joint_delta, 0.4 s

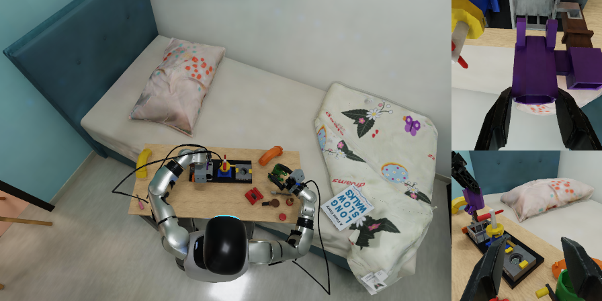R joints -18 -66 -10 12 55 12 60, 333 -215 291, 67 74 0, 74 -67 -1, 58. L joints -89 47 -58 24 34 -49 -67, 386 95 276, 50 -1 -87, -2 100 -2, 43. Camera -105 -14 1226, 48 1 -87, 6 -100 2

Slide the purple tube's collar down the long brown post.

R500500500500500500500501 L534490493477539531525458
